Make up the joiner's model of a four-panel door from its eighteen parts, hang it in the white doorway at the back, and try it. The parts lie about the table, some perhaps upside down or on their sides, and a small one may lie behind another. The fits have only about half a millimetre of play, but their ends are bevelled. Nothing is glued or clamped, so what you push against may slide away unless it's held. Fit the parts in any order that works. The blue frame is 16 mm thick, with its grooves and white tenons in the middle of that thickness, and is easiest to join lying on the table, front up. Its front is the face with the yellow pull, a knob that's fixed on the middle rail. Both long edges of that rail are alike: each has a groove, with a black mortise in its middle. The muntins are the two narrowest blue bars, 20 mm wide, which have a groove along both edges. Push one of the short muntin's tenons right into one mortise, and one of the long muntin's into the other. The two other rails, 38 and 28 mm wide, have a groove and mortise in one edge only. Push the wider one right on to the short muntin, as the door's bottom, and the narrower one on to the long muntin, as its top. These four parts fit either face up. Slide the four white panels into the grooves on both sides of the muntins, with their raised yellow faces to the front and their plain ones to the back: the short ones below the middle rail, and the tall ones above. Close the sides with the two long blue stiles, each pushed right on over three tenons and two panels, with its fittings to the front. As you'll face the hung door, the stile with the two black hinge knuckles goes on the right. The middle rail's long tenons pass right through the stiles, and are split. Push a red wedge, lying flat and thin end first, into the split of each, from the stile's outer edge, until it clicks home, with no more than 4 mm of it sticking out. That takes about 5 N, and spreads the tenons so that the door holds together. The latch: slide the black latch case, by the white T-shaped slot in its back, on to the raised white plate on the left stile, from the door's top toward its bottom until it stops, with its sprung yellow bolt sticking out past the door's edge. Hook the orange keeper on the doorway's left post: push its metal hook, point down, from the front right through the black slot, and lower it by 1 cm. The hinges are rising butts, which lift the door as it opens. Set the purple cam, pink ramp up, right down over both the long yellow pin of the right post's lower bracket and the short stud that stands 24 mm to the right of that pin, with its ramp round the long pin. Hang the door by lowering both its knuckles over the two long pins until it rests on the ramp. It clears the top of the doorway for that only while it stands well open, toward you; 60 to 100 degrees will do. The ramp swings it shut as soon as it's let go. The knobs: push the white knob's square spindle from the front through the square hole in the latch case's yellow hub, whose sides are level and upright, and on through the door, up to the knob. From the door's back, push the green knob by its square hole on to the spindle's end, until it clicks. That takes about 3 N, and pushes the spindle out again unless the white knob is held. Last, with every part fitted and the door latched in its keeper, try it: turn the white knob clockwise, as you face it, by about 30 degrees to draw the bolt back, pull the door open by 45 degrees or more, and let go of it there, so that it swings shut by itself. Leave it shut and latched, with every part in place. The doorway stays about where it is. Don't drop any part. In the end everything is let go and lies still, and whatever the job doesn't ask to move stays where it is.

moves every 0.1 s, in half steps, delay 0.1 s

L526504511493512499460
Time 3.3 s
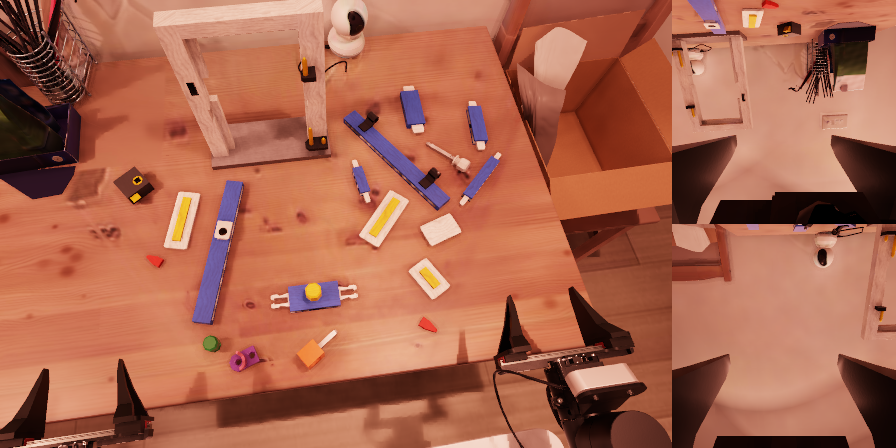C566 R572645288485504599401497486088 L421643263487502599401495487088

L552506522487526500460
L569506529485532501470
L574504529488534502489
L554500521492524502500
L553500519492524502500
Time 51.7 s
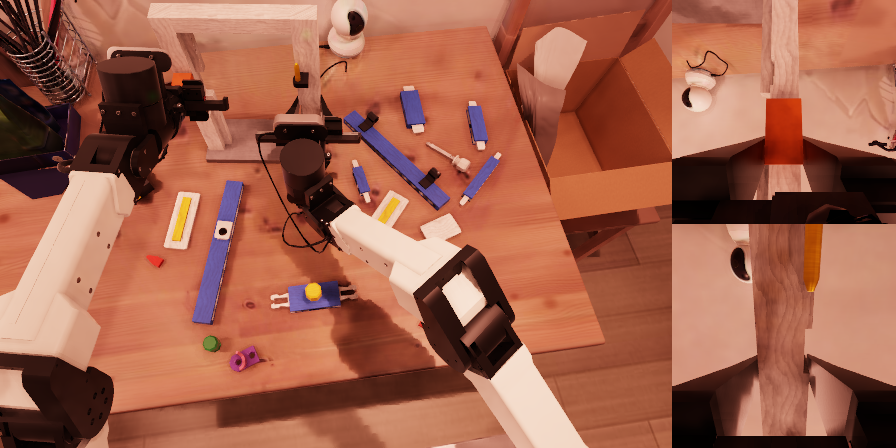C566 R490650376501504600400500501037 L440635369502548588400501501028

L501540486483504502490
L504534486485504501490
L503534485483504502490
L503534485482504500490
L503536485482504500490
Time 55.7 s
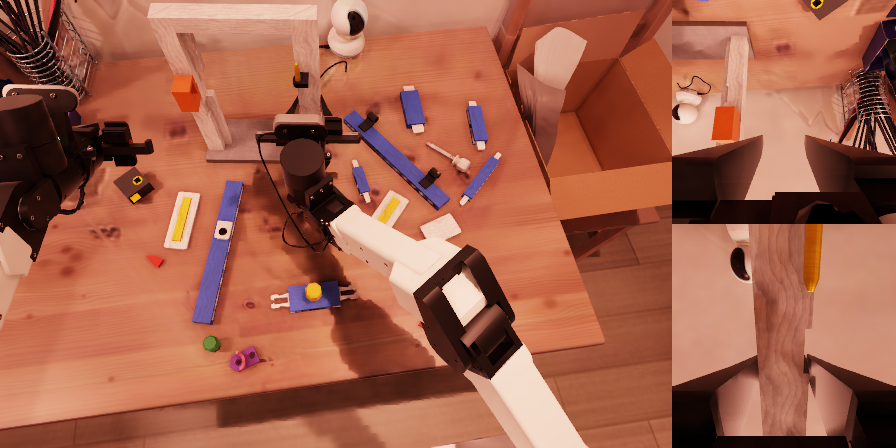C566 R490650376500504600400500500037 L417629344497556583400498498038

R501500502 L468502451494500501500
R501500502500498500490 L453496441
L464496462
R502500504500494500490 L472500460496500502500
R502500504502494499490 L473504449496500500500
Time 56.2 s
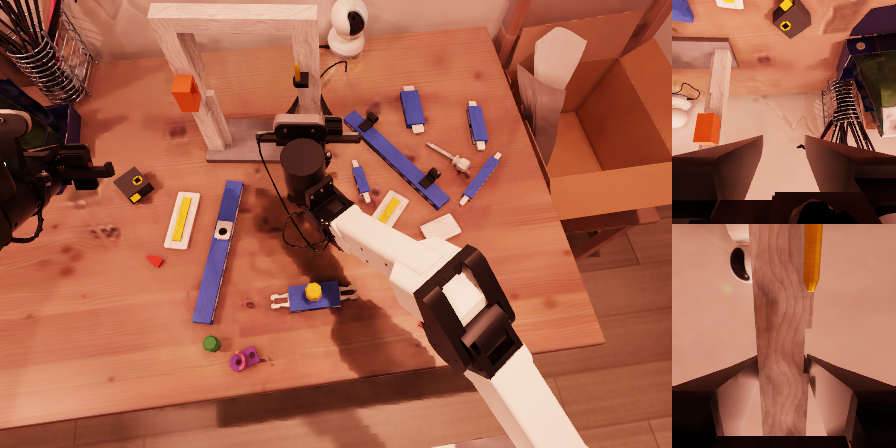C566 R490650376500504600400500500037 L408629334495558581400498496038

R500500504502492499490 L459500436496498500500
L471498459
R499500503500494500490 L477504456
R500500504500492500490 L479508443496500500500
R501500506502492499490 L471504432
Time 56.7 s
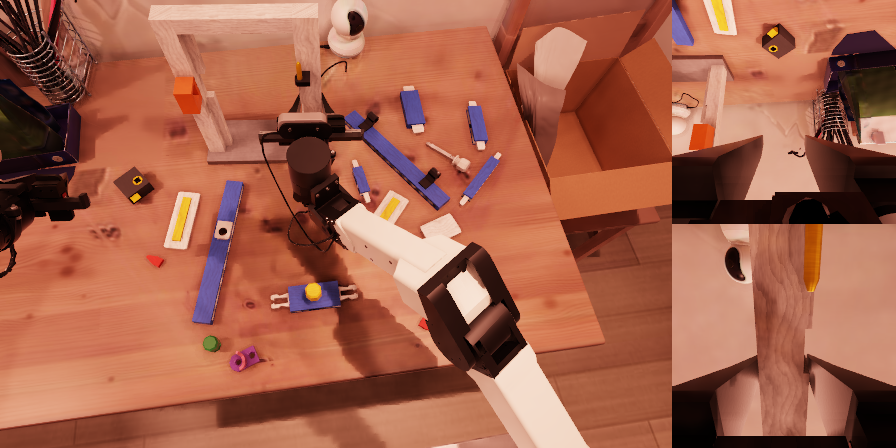C566 R491650377496504600400500496037 L402629322494560580400498495038

R499500503502494499490 L479500457
R499500503502494499490 L486506456497500499500
R503500505500494500490 L484512440
R501500506500492500490 L477512426497498499500
R499500503500492500490 L485506454
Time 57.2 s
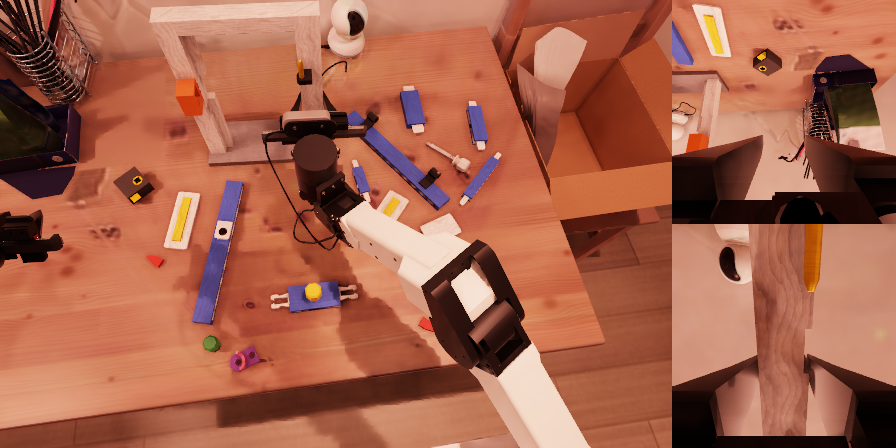C566 R491650378492504600400500492037 L396631308492561578400498492038

R499500503502494499490 L492510455497500499500
R502500504503496501490 L493514440
R502500504503494501490 L489516427497498499500
R498500501502494499490 L494510454
R496500502500494500490 L499514455
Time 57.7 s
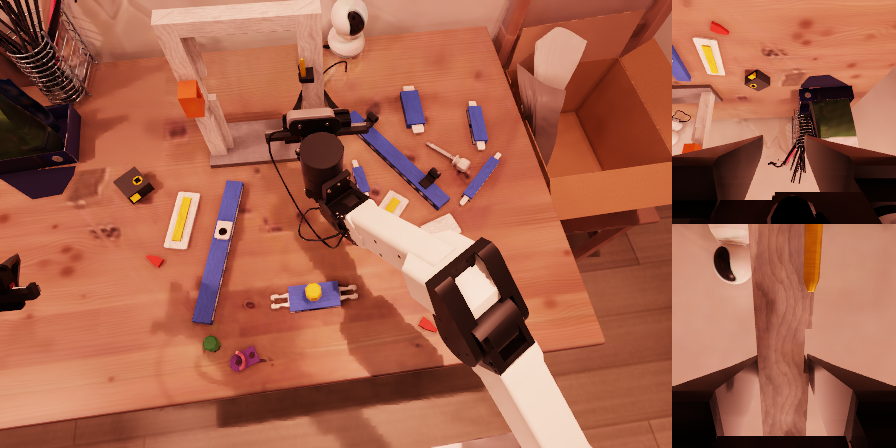C566 R491650379488503599401499488037 L392633294490562577401497489038

R499500503500494500490 L501522441498500496500
L498524428
L499514455499498498500
L506518456
L507524444499498498500
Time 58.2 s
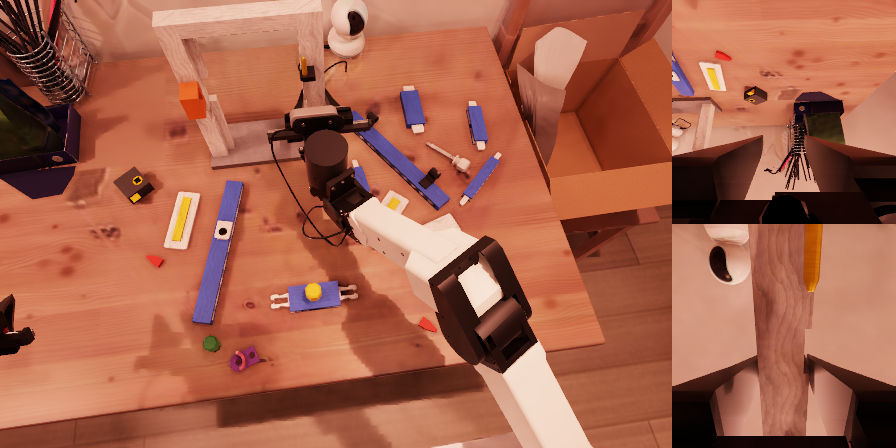C566 R491650379486504599401499486037 L391638282489563576401498487038

L508526442
L509524452
L509520461501500497500
L510516468
L509512475
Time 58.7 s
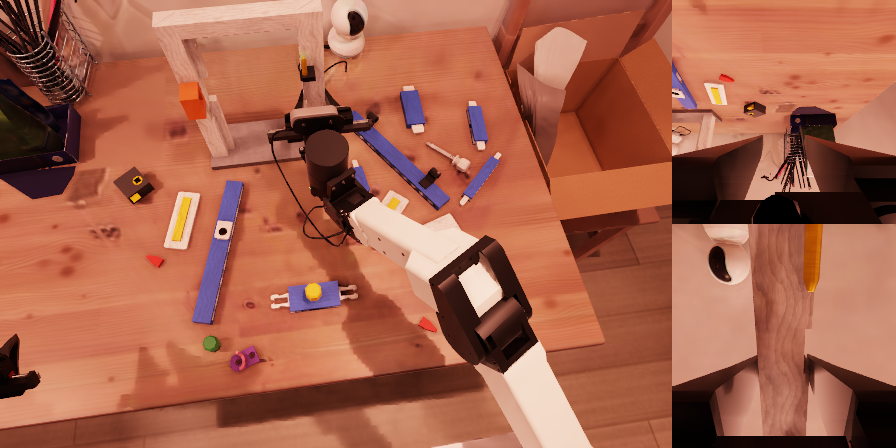C566 R491650379485503599401499485037 L392644270487564576401499484038

L507506483
L506506486
L509506486
L509508486500500500500
L509506486
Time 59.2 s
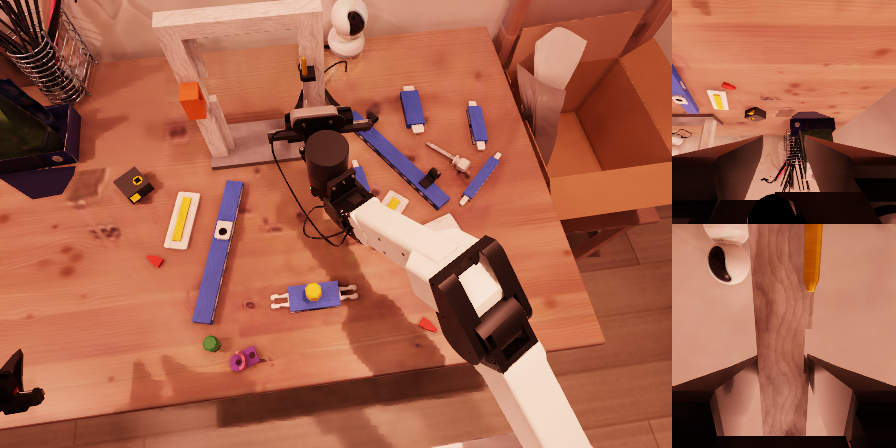C566 R491650379485503599401499485037 L393646266487564576401499484038

L506506486
L505506488
L505502493
L505498497
L504498498
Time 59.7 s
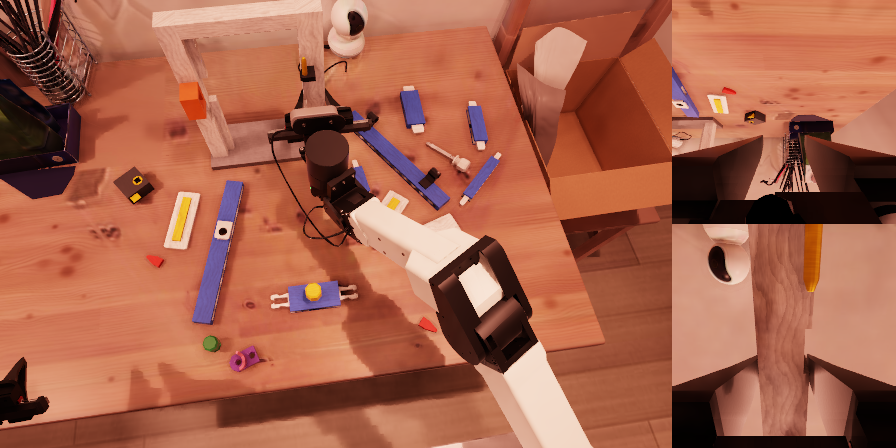C566 R491650379485503599401499485037 L393648264487564576401499483038

L504498498
L504498498
L504498500
hold
hold
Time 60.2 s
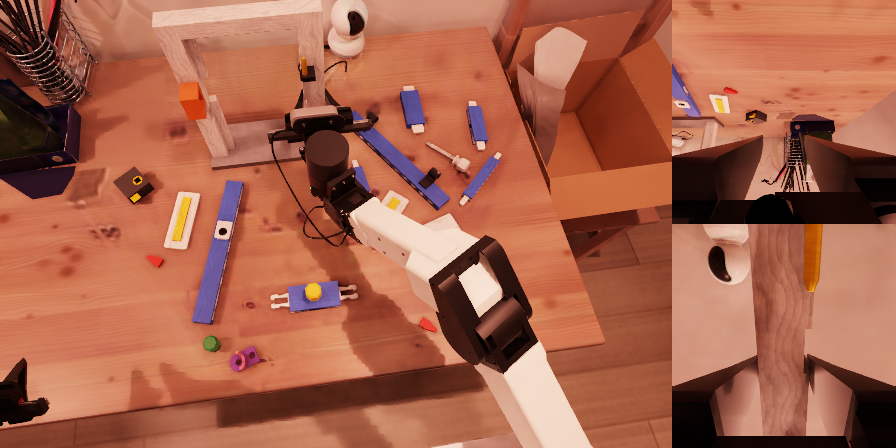C566 R491650379485503599401499485037 L394648264487564576401499484038

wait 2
R496500500
R491500500500498500490
R491498500500498500524
R491500500500498500524
R493500499502500499521
R503500501501506497505
R504498500501506497500
R505496502501506497500
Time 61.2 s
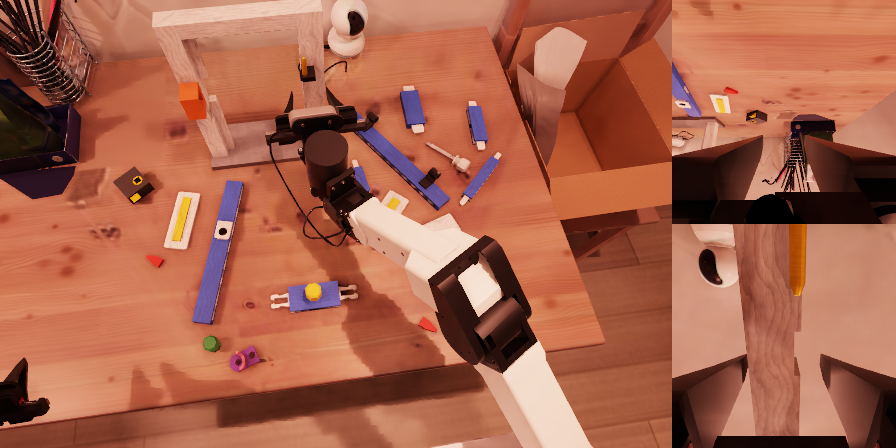C566 R489651379482504598402498482059 L394648264487564576401499484038

R505498502501506497500
R509500475
R512504446
R503498428501500502500
R495488426502498504500
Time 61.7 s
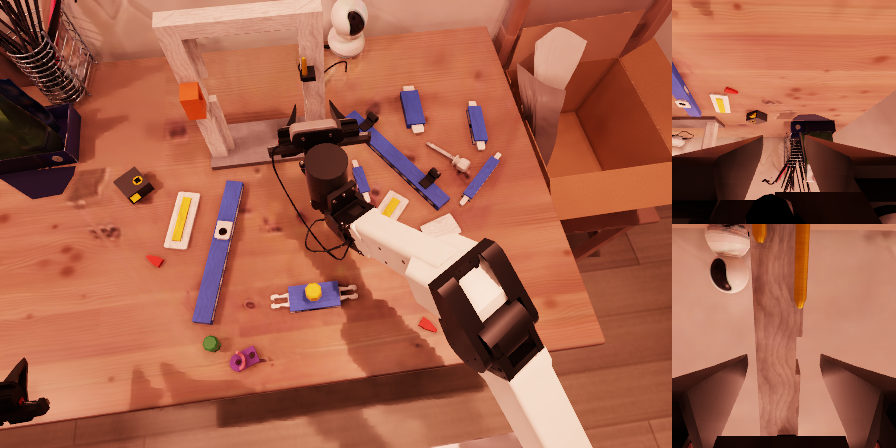C566 R491653373484506598401500484059 L394648264487564576401499484038

R492492434500498504500
R478500441496496505500
R466506443492496506500
R456512442489494506500
R471508459492496502500
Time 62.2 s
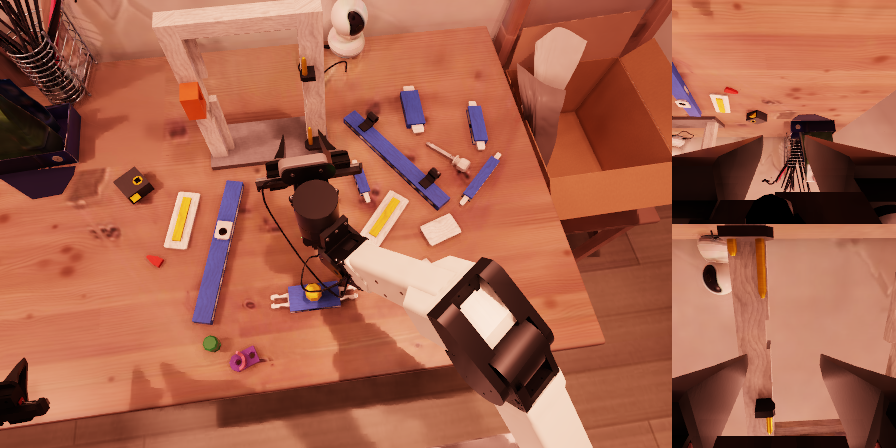C566 R485655357480509598402498480059 L394648264487564576401499484038

R476510458492496502500
R471510450490496503500
R464514440490496503500
R471508454492496502500
R478510455492498502500
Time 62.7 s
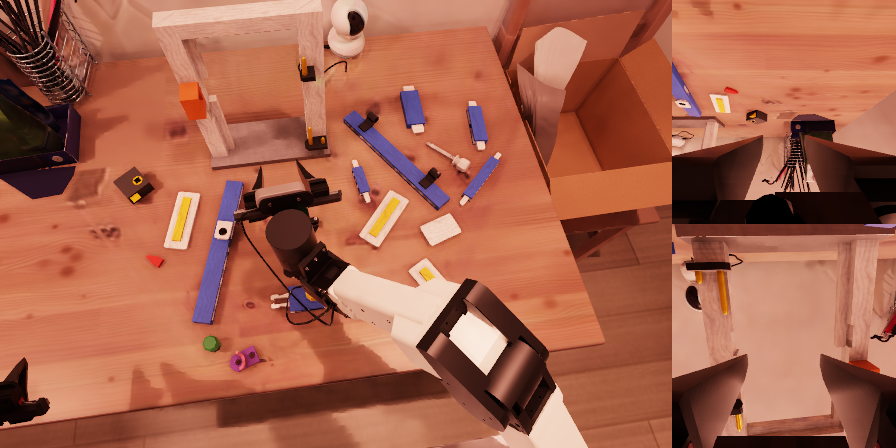C566 R476659345475516595403496475059 L394648264487564576401499484038

R477512447492496502500
R472514438489496501500
R477508451492496502500
R484508452494498501500
R485510445493498499500
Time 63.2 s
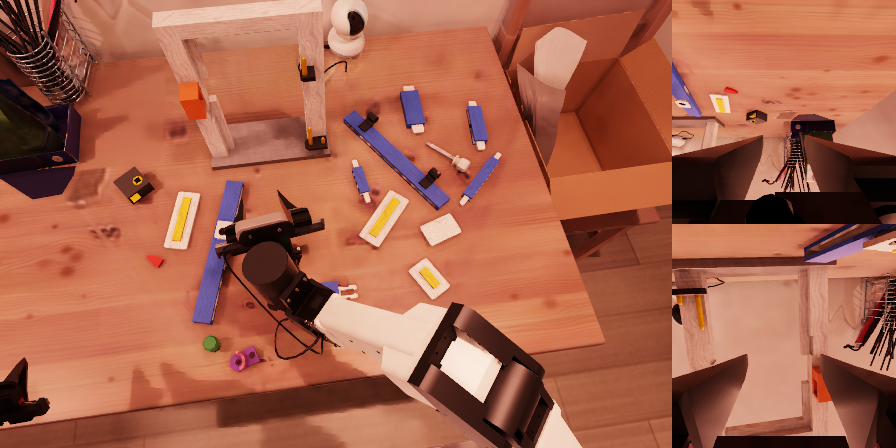C566 R470663333471523593404495471059 L394648264487564576401499484038

R479512434490496498500
R483506450494496501500
R490508451494498501500
R491510444493498499500
R486512431490498498500
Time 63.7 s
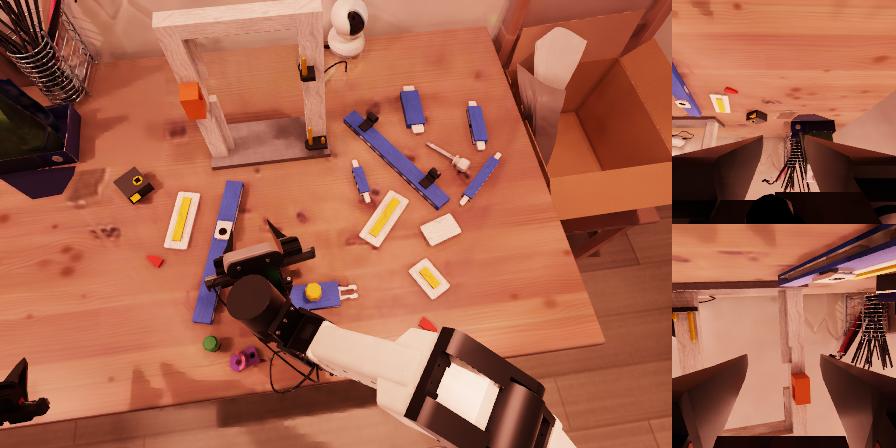C566 R465667320468529590405495468059 L394648264487564576401499484038

R488506447494498501500
R496508450495498498500
R499508442495498498500
R496510428492498497500
R494506446
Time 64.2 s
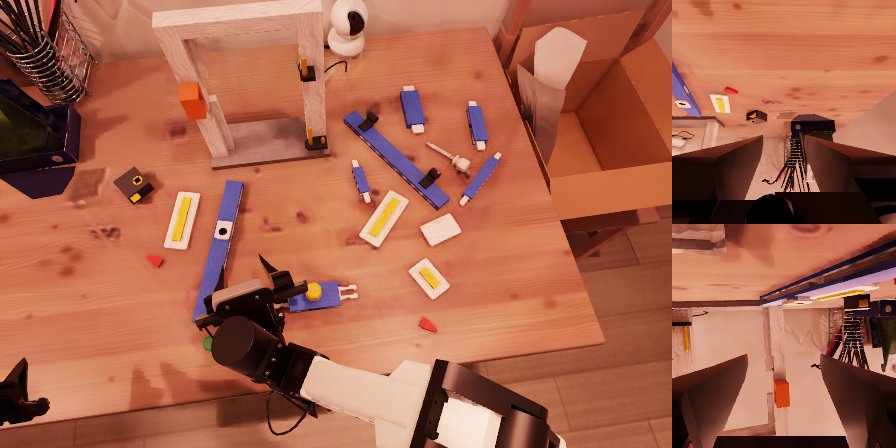C566 R462670305465535587407495464059 L394648264487564576401499484038

R503506449495500498500
R506508443496498497500
R506510429496498497500
R502504447497498499500
R508502451496498497500
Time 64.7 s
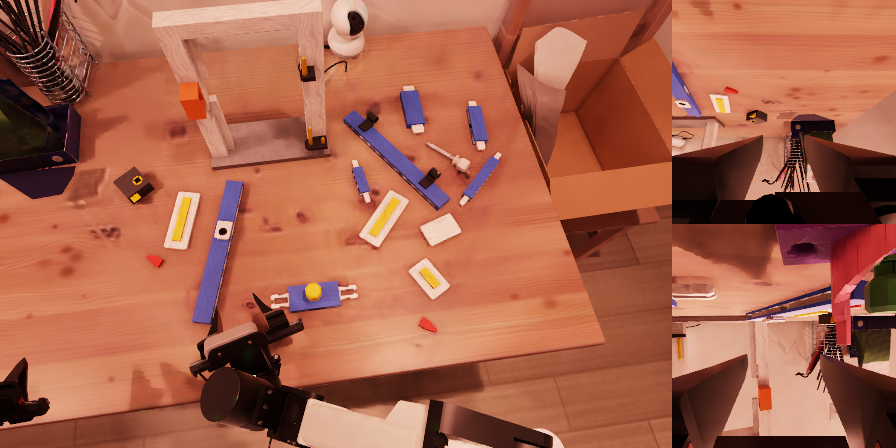C566 R461674289462539584408496460059 L394648264487564576401499484038

R512504442496498497500
R513506434498498496500
R508504455
R512500471499502498500
R515500472499502498500
